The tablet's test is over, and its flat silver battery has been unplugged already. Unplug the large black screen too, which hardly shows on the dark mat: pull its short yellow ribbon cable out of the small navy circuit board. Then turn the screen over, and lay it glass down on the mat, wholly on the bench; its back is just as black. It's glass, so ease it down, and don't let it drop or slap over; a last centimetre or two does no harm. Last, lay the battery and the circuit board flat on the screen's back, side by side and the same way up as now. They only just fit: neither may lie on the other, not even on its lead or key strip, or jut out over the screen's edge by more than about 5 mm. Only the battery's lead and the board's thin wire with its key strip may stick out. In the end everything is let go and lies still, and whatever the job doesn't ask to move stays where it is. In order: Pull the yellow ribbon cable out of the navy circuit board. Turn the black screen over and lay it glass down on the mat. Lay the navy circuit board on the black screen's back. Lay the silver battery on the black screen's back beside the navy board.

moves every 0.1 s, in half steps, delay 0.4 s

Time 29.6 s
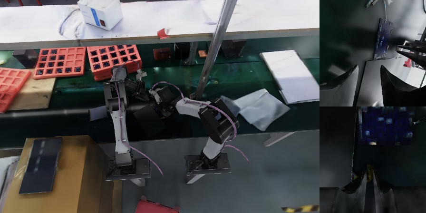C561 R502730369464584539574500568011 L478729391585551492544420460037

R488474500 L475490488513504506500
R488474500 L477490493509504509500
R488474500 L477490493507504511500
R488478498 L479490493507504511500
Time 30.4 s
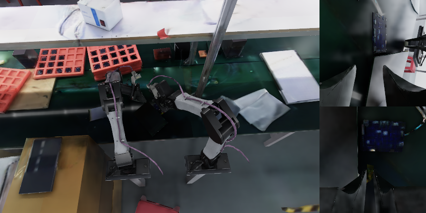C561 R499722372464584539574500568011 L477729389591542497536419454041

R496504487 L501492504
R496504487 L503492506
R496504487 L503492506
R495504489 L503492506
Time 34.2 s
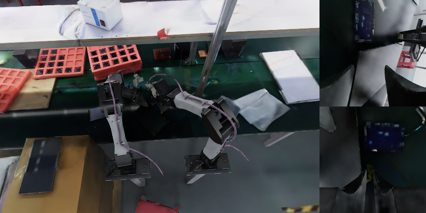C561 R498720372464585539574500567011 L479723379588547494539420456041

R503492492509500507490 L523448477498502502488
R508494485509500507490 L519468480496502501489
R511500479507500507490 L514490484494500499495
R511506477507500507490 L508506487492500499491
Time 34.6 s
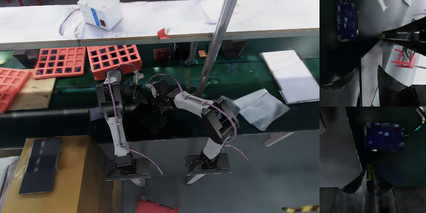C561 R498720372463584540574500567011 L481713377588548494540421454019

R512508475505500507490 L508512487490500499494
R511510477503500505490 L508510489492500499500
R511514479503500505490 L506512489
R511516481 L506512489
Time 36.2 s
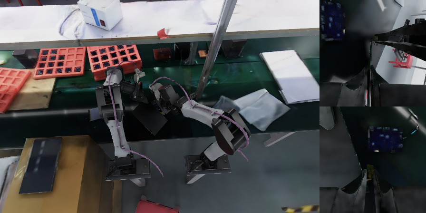C561 R499716369455574550573499568011 L483708375588548494540420456003

R503508496
R503508496
R502508498
R502506498
R500506498
R500506498
R500504498
R500504498
R500504498
R500504498
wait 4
R503502505498500500514
R507502509498500500510
R507498509500500500510
R502484514506500503500 L495500503
R502480514506500503500 L495500503
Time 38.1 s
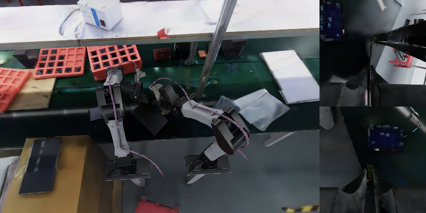C561 R499718368456576548574500568016 L484708374588548493540420456003

R504474517505500505500 L495500503
R509458521505500505500 L495500503
R516440529505500505500 L497500504
R541430540507500505500 L490484501503496510498
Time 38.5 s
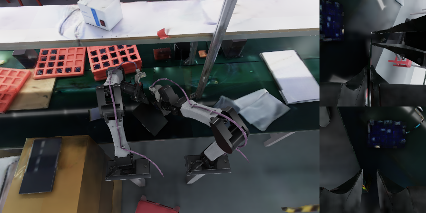C561 R500719368457577547574500568022 L484708374588548493540420456003

R560426551513498506500 L482468496503490519498
R579428541513498506506 L472444484505484533498
R589430529514496504506 L465422479510478544498
R597434514516496502512 L454416465515468551498
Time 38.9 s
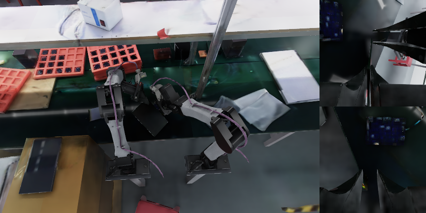C561 R503718368458580544574502567022 L484708374587548492540420456003

R596444489512492500509 L452420453513460548498
R597460473508490497514 L451432447512456546498
R593468471509490495510 L450444451514454544498
R593472473509490495515 L453456459514454542498
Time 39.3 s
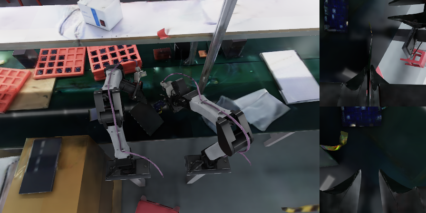C561 R519715369462583541577504564032 L480701371575566502557436448003

R593472473509490493510 L459464462514454542498
R594474475509490493514 L465472473514454542498
R592476475509490493509 L474478480515456540498
R583478481511488493511 L477482491513458540498
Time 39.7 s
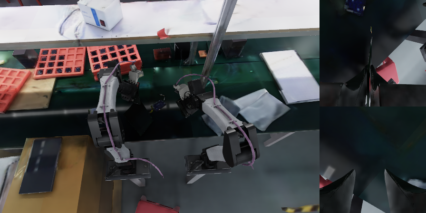C561 R537715360467588533577505564050 L472692364553582523578463450003

R573478486513488492506 L474484496513458540498
R553478497517488494506 L473486504514458542498
R538478505519488495500 L472486510516456545498
R520476513519490497500 L471486518518456547498
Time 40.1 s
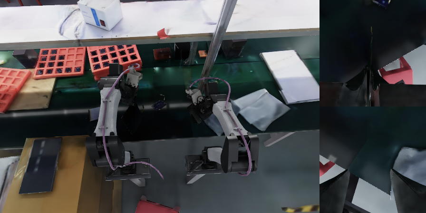C561 R553716351471592526578507562066 L467689361527589538590490459003

R512476516518492499500 L468486524520456547498
R508476517518496501500 L466494528520458547498
R506476517516498500500 L468502530518462547498
R506476517516498500500 L470508528518468545498
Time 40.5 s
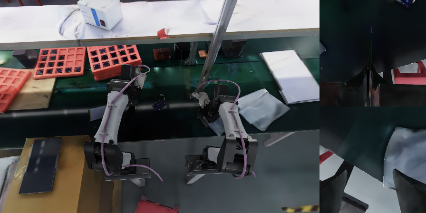C561 R559716348472593524576506565072 L466688362500589545593516467003

R506476517516498500500 L472512528518472545498
R504478517514500500500 L474520529517478549498
R502484514510500499500 L476528529519480553498
R502488512508500501500 L481538522517484553498
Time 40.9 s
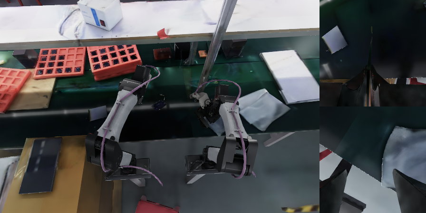C561 R560716349472593525575505566072 L464690367473582550588542478003

R503490510 L484540516517484549498
R501492510 L489540509517486541498
R501492508 L491542505517486535498
R501494506 L492540503517486525498
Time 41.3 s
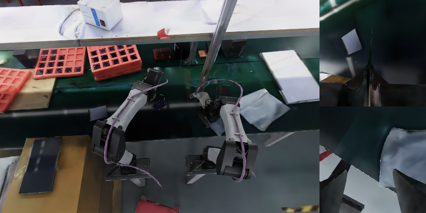C561 R560714349472592528575503566072 L463696372452570553574565482003

R501494506 L490538501516488516498
R501494504 L490532501515488508498
R499496504 L492530499514490504498
L494518499512490502498
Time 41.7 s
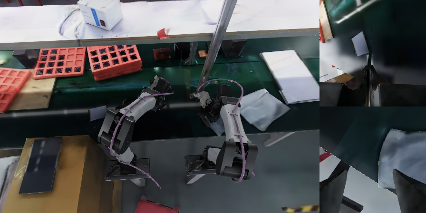C561 R560714350471591530575502567072 L463706373439558554560579484003

L494506499512490500498
L496502499510490497514
L496502499510492497505
L494500499510492497507
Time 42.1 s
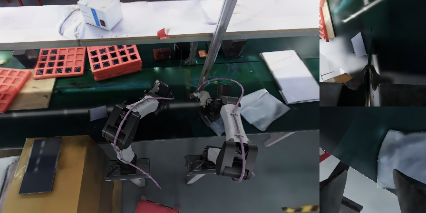C561 R560713350471591530575501567072 L462712373436553555556582486003

L492498499510492497500
L498508498508492497511
L505518497509492495507
L515536496509492495511
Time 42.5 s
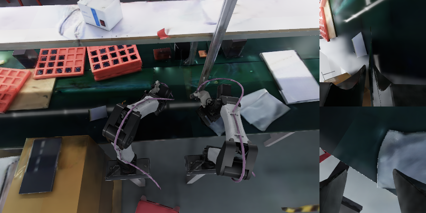C561 R560713350471591531575501567072 L462712373435553555555582487008

L523550495507494495507
L525560493509494495509
L525564491509492495505
L521560493509492495505
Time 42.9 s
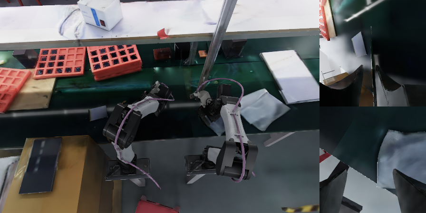C561 R560713351471591531575501567072 L462714373435552555555582488021

L521556495511492495500
L519540495511492493500
L521530493511492495500
L525516491511492493500
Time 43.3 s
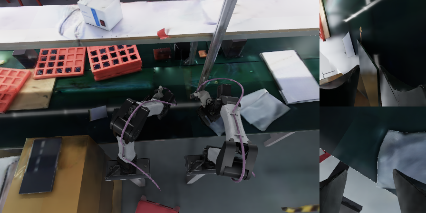C561 R560713351471591531575501567072 L467724372435552555555583486031

L531506492511492493500
L539500495511492491500
L546500500514492488500
L548488501516492488500
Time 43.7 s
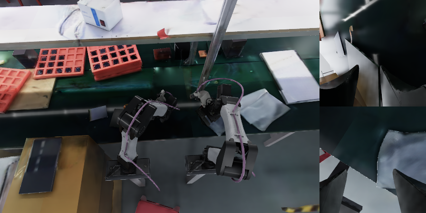C561 R560713351471591531575501567072 L469730370434551555554583486032

L546476500516492486500
L536454505521480479500
L523434509525466469500
L520450515526470469500
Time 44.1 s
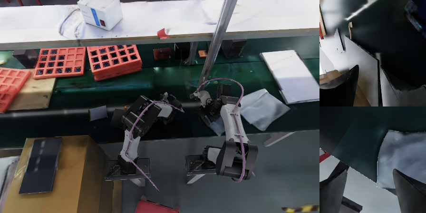C561 R560713351471591531575501567072 L474730367433551554552584485032

L520474517526478469500
L512486512519484476500
L507486509515488482500
L507484509514488484500
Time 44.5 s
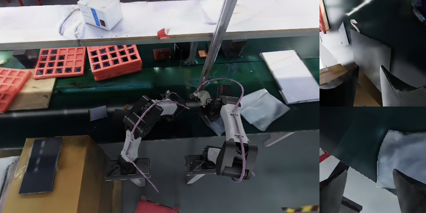C561 R560713351471591531575501567072 L477723366431551550555583491032

L507484509512490484500
L507486509512492486500
L505490507507494491500
L503496505503498496500
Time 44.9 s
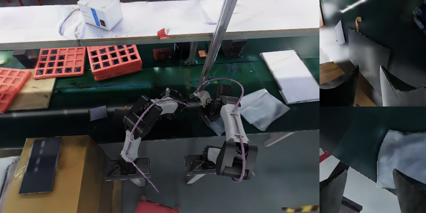C561 R560713351471591531575501567072 L478723367431552550558581495032

hold
hold
hold
L484498498503492496507
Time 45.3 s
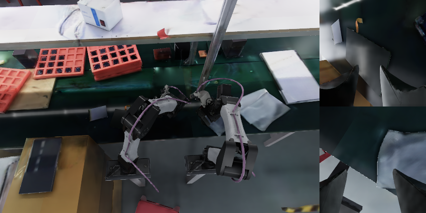C561 R560713351471591531575501567072 L479721368432554550563577502032

L470494498506482489507
R494502503498504500500 L440482496512462475510
R485502508496508499500 L418476493517446464507
R447504529492526499500 L406474491520436456511
R412506548486544500500 L407480489520434454507
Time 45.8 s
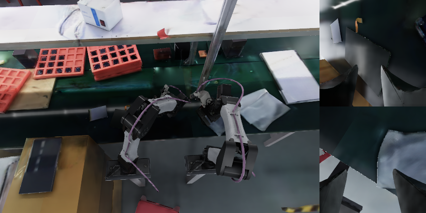C561 R560713351471591531575501567072 L477720368432555548565576505038

R394510554480564501500 L413492488520436454510
R394514554476578501500 L417498488519436452507
R404514551478582499500 L419506489519436450509
R414512553480580497500 L419512491519436448506
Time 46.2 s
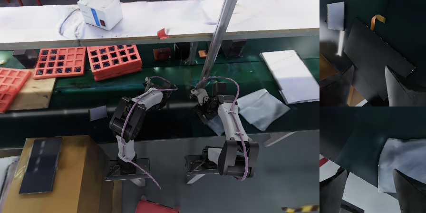C561 R552713356473591532577501563072 L461714369431565532572559537051

R420514549482582498500 L422518495521436448509
R423518548482584498500 L425522504526436447506
R423526542478588497500 L426526508528436447508
R423528544478594495500 L428530510528436447506
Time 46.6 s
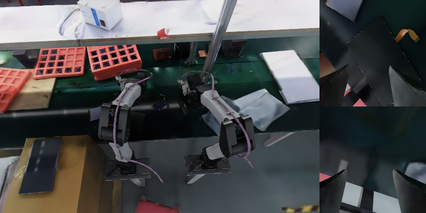C561 R533714366481594528593508536072 L443713366439578513562537570062

R425532544478598495500 L430536512528438447508
R427534544478602495500 L429544514524438445506
R432536541480602495500 L430550512522438443508
R434536541480598495500 L429548516524438443506
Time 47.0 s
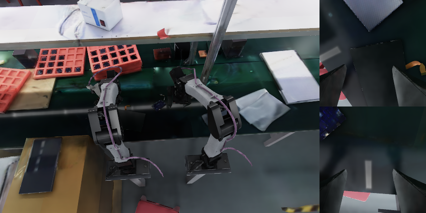C561 R519717375492597522599509496072 L426715364457590504534512593073

R443540532484586496500 L441548518523444449506
R449544529486574496500 L451550517523450453500
R470544512488550496500 L481548518515470466500
R486542500492530497500 L499546518509486479500
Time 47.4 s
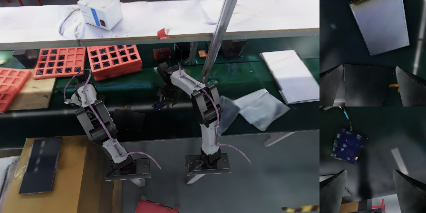C561 R506721382501599510586504449072 L409720364479598504497495600083

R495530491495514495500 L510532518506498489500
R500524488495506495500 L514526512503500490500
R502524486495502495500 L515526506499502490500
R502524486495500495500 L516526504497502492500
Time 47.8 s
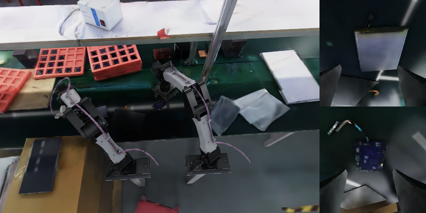C561 R500725387504600505567501426072 L401726365493599509473489596086

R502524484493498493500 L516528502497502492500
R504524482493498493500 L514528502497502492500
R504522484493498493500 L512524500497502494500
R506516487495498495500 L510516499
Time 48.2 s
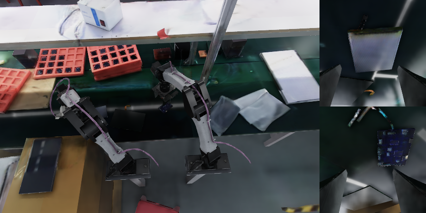C561 R500726387503600506564502423072 L401726366493599512472487595086

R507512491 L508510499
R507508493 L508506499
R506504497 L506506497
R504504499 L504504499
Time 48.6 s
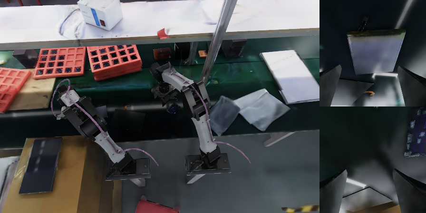C561 R499727386504600504565501424072 L402728366496599511472488595086

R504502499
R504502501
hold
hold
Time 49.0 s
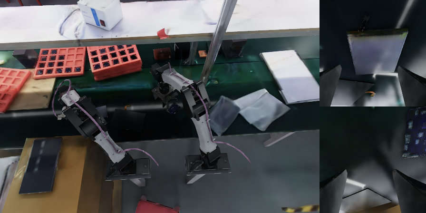C561 R499728386505600503565499424072 L403729366497599511472489595086

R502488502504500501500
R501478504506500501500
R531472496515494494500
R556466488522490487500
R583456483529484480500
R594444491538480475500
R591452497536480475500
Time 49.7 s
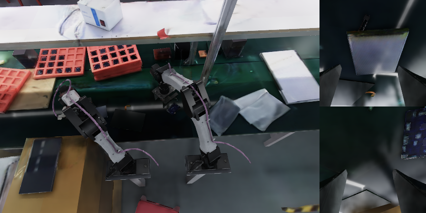C561 R501730384507600503565497424072 L403729366497599511472489595086

R587468496532482474500
R558484504523488483500
R535490509516494490500
R516484516512498498500
